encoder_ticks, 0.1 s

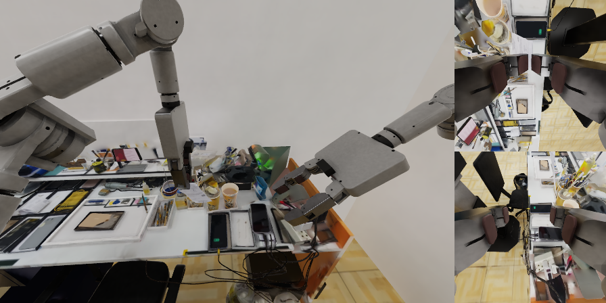R joints 40 38 131 93 -19 60 -85, 390 -169 264, -1 71 -70, 100 1 0, 101. L joints -34 93 -7 -53 -117 113 24, 476 153 258, 0 -1 -100, -100 -1 0, 16. Torso joints 97. Base. Camera 53 1 635, 87 1 -49, 0 -100 -1
2501,2481,3533,3105,1830,2734,1083,101,1656,3111,1971,1448,715,3335,2317,16,97,0,0,2048

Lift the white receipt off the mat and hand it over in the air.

2501,2481,3533,3105,1830,2734,1083,101,1656,3111,1971,1448,714,3335,2317,16,97,0,0,2048
